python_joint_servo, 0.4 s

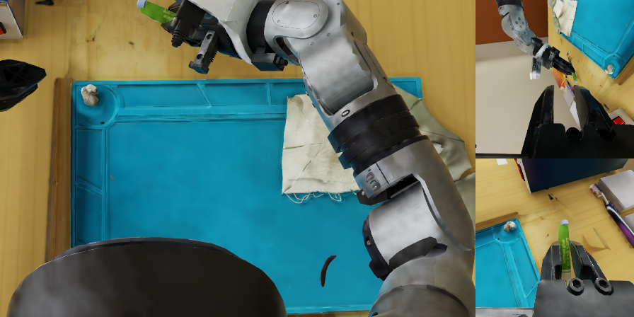R joints -47 -23 29 23 10 30 44, 357 -12 49, 34 69 -64, 91 -40 4, 13. L joints -29 79 -33 3 41 -54 11, 257 106 144, 33 -86 -38, -4 39 -92, 23. Camera 2 0 853, 26 -8 -96, -1 -100 8
right.servo_j([-0.819, -0.395, 0.509, 0.406, 0.183, 0.520, 0.764])
right.gripper.move(0.013)
left.servo_j([-0.506, 1.385, -0.571, 0.045, 0.720, -0.945, 0.192])
left.gripper.move(0.023)

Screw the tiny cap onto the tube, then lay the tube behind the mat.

right.servo_j([-0.873, -0.330, 0.519, 0.536, 0.170, 0.563, 0.722])
right.gripper.move(0.000)
left.servo_j([-0.505, 1.386, -0.571, 0.045, 0.720, -0.945, 0.192])
left.gripper.move(0.024)
